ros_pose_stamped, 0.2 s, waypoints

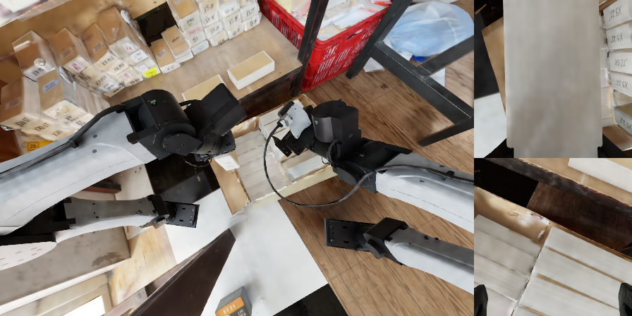R 300 -73 122, 62 52 -59, 75 -61 25, 92. L 215 111 161, 30 -2 -95, 35 -93 13, 40. Camera 54 -10 567, 29 17 -94, 10 -98 -15
right_pose: {position: {x: 0.2997, y: -0.0727, z: 0.1223}, orientation: {x: -0.779, y: -0.432, z: -0.446, w: 0.086}}
right_gripper: {position: 0.0924}
left_pose: {position: {x: 0.2146, y: 0.1107, z: 0.1613}, orientation: {x: 0.971, y: 0.185, z: 0.148, w: 0.039}}
left_gripper: {position: 0.0402}

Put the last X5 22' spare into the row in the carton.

right_pose: {position: {x: 0.3039, y: -0.1002, z: 0.1031}, orientation: {x: -0.794, y: -0.452, z: -0.397, w: 0.092}}
right_gripper: {position: 0.0980}
left_pose: {position: {x: 0.2151, y: 0.0857, z: 0.1617}, orientation: {x: 0.981, y: 0.094, z: 0.151, w: 0.074}}
left_gripper: {position: 0.0150}
